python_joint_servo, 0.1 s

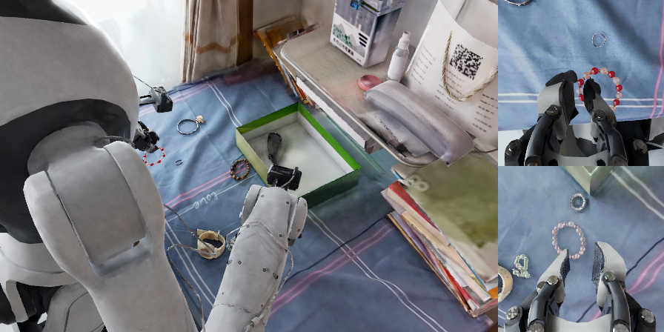R joints -83 -47 60 -115 -56 -1 65, 343 -169 55, 34 28 -90, 64 -77 0, 27. L joints 122 -59 -69 -136 78 30 -60, 210 205 72, 43 -4 -90, -7 -100 1, 7. Camera -24 -572 920, 37 53 -77, 83 -56 1
right.servo_j([-1.441, -0.829, 1.052, -2.013, -0.979, -0.011, 1.139])
right.gripper.move(0.027)
left.servo_j([2.125, -1.028, -1.209, -2.371, 1.358, 0.530, -1.040])
left.gripper.move(0.007)

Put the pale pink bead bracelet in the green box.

right.servo_j([-1.426, -0.844, 1.039, -1.986, -0.986, -0.017, 1.147])
right.gripper.move(0.026)
left.servo_j([2.107, -1.035, -1.194, -2.369, 1.376, 0.530, -1.048])
left.gripper.move(0.000)
